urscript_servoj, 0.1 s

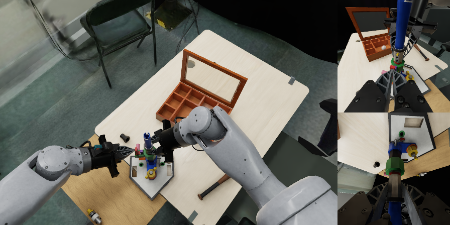R joints -99 -69 87 -112 158 -33 -71, 357 -91 148, 29 63 -71, -91 42 0, 26. L joints 26 -51 13 -80 -52 -7 -37, 378 -34 141, -5 -84 -53, -100 5 1, 0. Camera 91 -19 902, 41 -23 -88, -48 -88 0
servoj([-1.7236, -1.1971, 1.5151, -1.9558, 2.7537, -0.5747, -1.2395]) # right
rq_move(171) # right
servoj([0.4472, -0.8916, 0.2353, -1.4016, -0.8991, -0.1155, -0.6487]) # left
rq_move(255) # left

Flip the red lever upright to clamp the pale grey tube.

rq_move(255) # right
servoj([0.4438, -0.8911, 0.2334, -1.4035, -0.9009, -0.1164, -0.6510]) # left
